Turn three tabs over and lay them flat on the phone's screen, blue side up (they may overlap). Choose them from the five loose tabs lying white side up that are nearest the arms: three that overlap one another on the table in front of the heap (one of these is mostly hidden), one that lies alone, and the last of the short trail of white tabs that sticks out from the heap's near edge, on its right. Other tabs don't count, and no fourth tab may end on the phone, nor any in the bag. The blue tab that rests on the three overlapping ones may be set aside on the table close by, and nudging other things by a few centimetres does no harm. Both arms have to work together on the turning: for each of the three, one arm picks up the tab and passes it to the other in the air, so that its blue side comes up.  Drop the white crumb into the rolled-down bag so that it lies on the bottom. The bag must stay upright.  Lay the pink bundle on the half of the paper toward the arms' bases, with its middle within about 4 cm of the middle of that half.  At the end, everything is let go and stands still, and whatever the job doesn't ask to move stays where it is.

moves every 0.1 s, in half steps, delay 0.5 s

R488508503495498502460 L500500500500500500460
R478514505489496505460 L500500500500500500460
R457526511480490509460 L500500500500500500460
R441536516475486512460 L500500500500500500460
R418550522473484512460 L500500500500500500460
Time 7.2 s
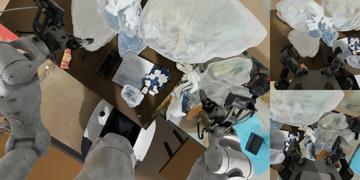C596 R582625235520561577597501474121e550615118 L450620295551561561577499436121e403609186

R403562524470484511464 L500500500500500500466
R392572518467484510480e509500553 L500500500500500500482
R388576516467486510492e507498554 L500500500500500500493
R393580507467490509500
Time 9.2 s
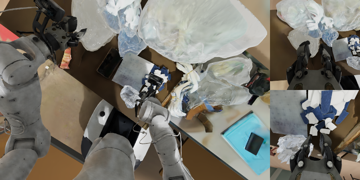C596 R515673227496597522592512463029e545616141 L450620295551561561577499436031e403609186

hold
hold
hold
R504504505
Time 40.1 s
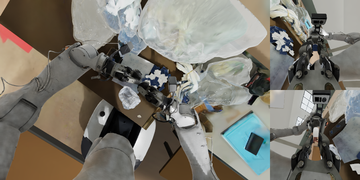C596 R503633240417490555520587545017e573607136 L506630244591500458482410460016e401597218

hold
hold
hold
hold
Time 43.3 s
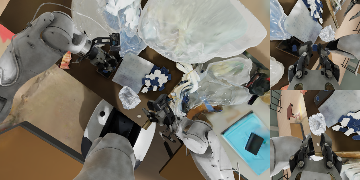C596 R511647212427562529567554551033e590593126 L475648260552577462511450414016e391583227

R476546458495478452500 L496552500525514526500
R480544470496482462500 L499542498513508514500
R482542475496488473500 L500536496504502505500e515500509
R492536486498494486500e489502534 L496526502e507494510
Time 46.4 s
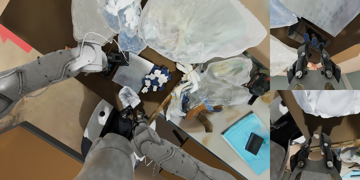C596 R506678191490599511579501561028e579601147 L463666265502600499506499400027e394580232

R499500498500500500495e506488519 L372478512500438504500
R500494500500500500495e508484523 L369500511500436504500
R502488504500500500495 L371516511499436503500
R497468508500500500495 L379540509497436503500
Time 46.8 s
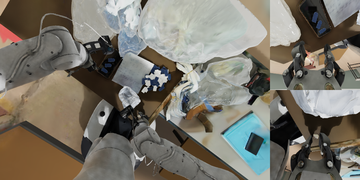C596 R506678191491599511579501561021e580600149 L448648267503600500544499410062e381569229

R495450513500500500495 L387554512498436505500
R483418536503498501495 L420562508497450503500
R475396551503496501508e499460575 L443564506497464503500
R462396577503494503500e487452596 L477552502496482502500
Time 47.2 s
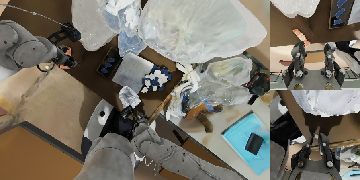C596 R507678191491599511579501561016e580598152 L425645269502600500579498439062e368555221

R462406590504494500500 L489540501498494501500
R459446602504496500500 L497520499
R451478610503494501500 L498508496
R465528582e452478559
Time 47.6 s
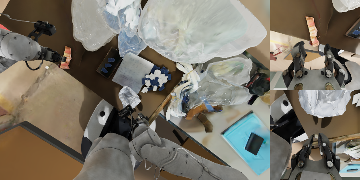C596 R505666194491599509579501561016e580596157 L406655272501600500597500475062e365552218

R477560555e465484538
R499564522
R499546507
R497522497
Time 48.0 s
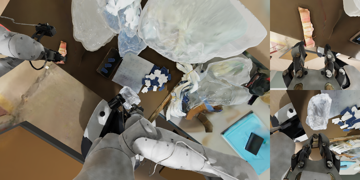C596 R497652211490599510576501565016e574589173 L404661273500600500598500480062e366556219

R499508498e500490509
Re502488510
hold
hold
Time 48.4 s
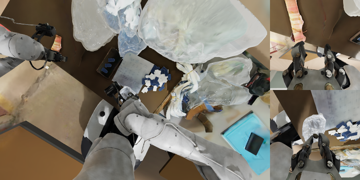C596 R493661221490599510575501566016e568588180 L404661273500600500598500480062e366556219

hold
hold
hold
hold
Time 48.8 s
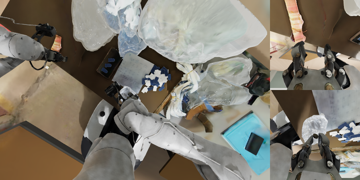C596 R492663221490599510575501566016e567588180 L404662273500600500598500480062e366556218

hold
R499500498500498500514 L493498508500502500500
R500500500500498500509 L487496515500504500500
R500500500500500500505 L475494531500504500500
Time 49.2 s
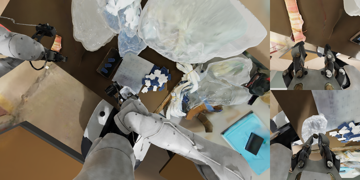C596 R493663221490599510575501566016e567587181 L404662273500600500598500480062e366556218

Re502480514 L469494543500506500500
Re503476516 L462498552503506501500
R503498503 L460504553503504501500
R500482500 L464520547500504500500
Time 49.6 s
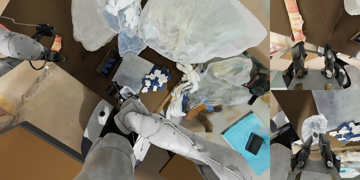C596 R493663221490599510575501566023e567587181 L403662273500600499598500479062e366556219

R501466497 L469534543500504500500
R513430499503500503500 L481544526
R525404497e547432512 L488546517502502499500
R557398494507502506500e576418494 L495542509
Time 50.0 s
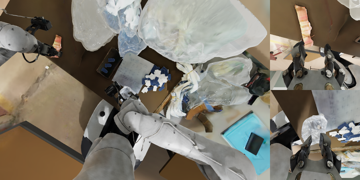C596 R493663221490599510575501566026e568585182 L397662280500600499596500474062e368559220

R587406493509502505500 L496538506
R616438484509502505500 L500530504
R622460479507502506500 L499524503
R623488475505504506500 L500516504
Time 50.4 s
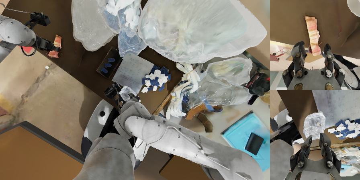C596 R494654220489599510575501566026e572581182 L392669287500600499596500471062e373565223

R612500480505504506500 L499510503
R581506481502504505500 L500504504501500502494
R553506487 L500500504501500502494
R520504491 L502498504500500500488
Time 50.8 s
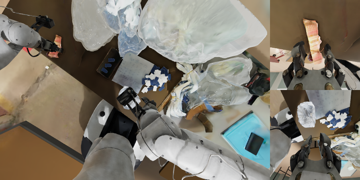C596 R512638218485598516575500567026e589569173 L391676287500600499595499470062e376569225

R504502494 L499498503500498500488
R494500496 L499498503500498500488
R494500496 L501500502500500500488
R494500496 L501500502500500500488
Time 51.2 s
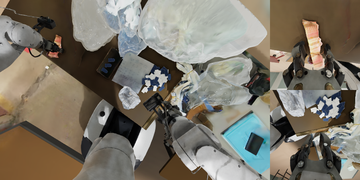C596 R532638215483597520575500566026e601565155 L391678288500600499595500470060e377571225

R494500496 L500500500500500500488
R497498499 L500500500500500500488
R497498499 L500500500500500500494
L500492500500500500494
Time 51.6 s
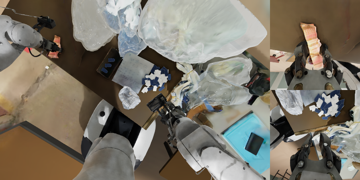C596 R534638214483597520576500565026e602564152 L391678288500600499595500470044e377571225

L500484500500500500494
L499468498500500500504
L500458496
L516436486
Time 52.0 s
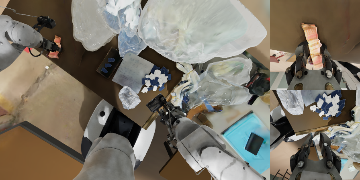C596 R534638214482596519576501565026e603564152 L391678288500600499596500470040e377571225

Re501490506 L531418477500502500500
Re501488506 L567410467502512499500
L593412458502516499500
L619428452499522498500e490488493
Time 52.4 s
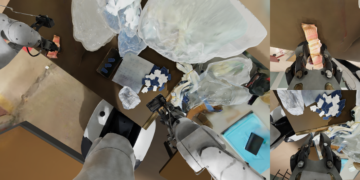C596 R533638214482596519576501565026e603563152 L392674288500600499595500470040e375568224

L627442455502526499500e505512502
L639464452501526497500
L641476449499526498500
L644486454501526497500
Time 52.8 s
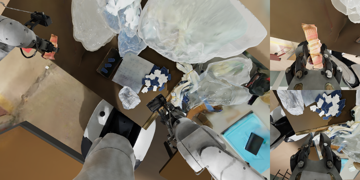C596 R534638214482596519576501565026e603562153 L400658282499600499595501467040e369560222

L644494454500524496500
L643508452498524496500
L640516456499526498500
L638530455499526498500e593536545
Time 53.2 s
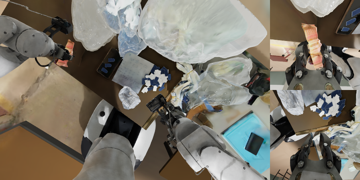C596 R533638214482596519576501565026e603562153 L425648273498600499588501452040e371561223

L632540457500524500500e599530543
L618554464503522501500
L607564464500518500500
L578574469498510501500
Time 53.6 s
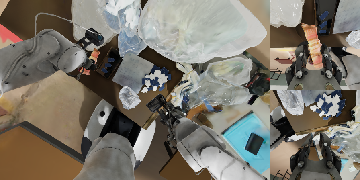C596 R533638214482596519576501565026e603562153 L453648263499600499578500438040e384572230

L560576477500506500500e567522502
L534570482e544512500
L517560488
L506544493
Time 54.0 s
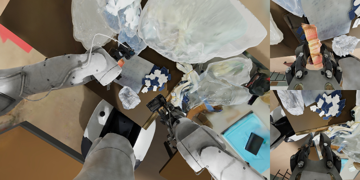C596 R533638214482596519576501565026e603562153 L478658255499600500567500426040e403580236

L498534490
L498518495
L498508496
L499504498
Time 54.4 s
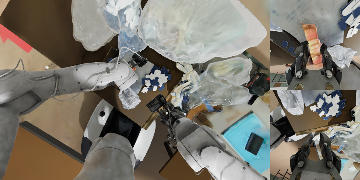C596 R533638214482596519576501565026e603562153 L489671251500600500564500423040e415585236

L499504498
L499504498
L499504498
hold
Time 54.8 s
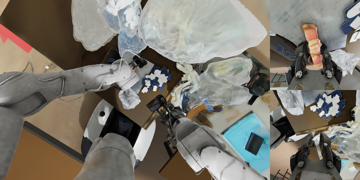C596 R533638214482596519576501565026e603562153 L489676250499600500564500424040e417587235

hold
hold
L499502498500500500514
L499502498500500500513
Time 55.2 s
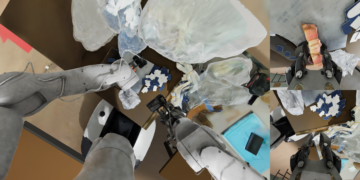C596 R533638214482596519576501565026e603562153 L489677250499600500564500424040e417587235

L499500498500500500509
hold
hold
hold
hold
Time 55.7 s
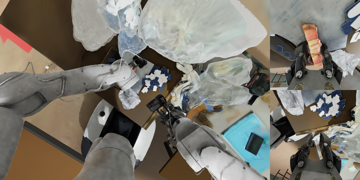C596 R533638214482596519576501565026e603562153 L489677250499600500564500423046e417587235

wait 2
L500484500
L498466501
L494428507
L489400509
L474386521
L459384525e445422534
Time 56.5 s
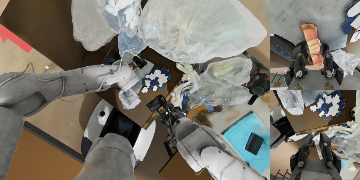C596 R533638214482596519576501565026e603562153 L489677249499600499564500423051e417587235

L435402536e430418525
L419418548
L429452537
L451472527
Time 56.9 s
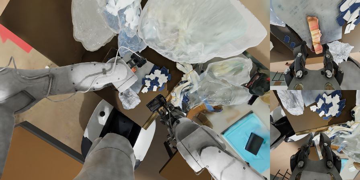C596 R533638214482596519576501565026e603562153 L486662250499600499564500423051e411581238

L476490511e480472500
L491496504e494480505
hold
hold
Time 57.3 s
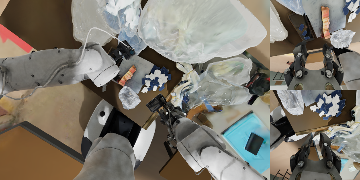C596 R533638214482596519576501565026e603562153 L473644257499600499564500424051e399568242

hold
hold
hold
hold
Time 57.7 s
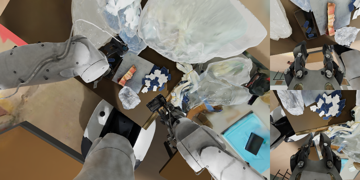C596 R533638214482596519576501565026e603562153 L469642259499600499564500423051e394564241

hold
hold
hold
hold
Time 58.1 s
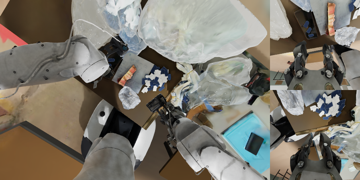C596 R533638214482596519576501565026e603562153 L469642259499600500564500423051e394564241

hold
hold
hold
hold
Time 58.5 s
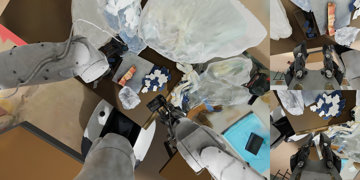C596 R533638214482596519576501565026e603562153 L469642259499600500564500423051e394564241

done
